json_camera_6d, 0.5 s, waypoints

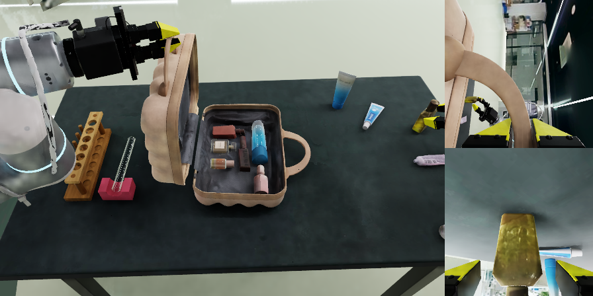R 586 -93 884, -53 -7 85, -74 52 -42, 66. L -94 -207 604, 94 -27 23, 0 -64 -77, 14. Camera 699, -3 -65 -76
{"right": {"position": [0.586, -0.093, 0.884], "rotation": [0.415, 0.850, 0.324, -0.742, 0.522, -0.420], "gripper": 0.066}, "left": {"position": [-0.094, -0.207, 0.604], "rotation": [-0.353, -0.721, 0.596, 0.002, -0.638, -0.770], "gripper": 0.014}}

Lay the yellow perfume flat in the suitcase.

{"right": {"position": [0.580, -0.085, 0.908], "rotation": [0.416, 0.851, 0.320, -0.745, 0.521, -0.416], "gripper": 0.026}, "left": {"position": [-0.094, -0.206, 0.604], "rotation": [-0.353, -0.721, 0.596, 0.001, -0.637, -0.771], "gripper": 0.000}}
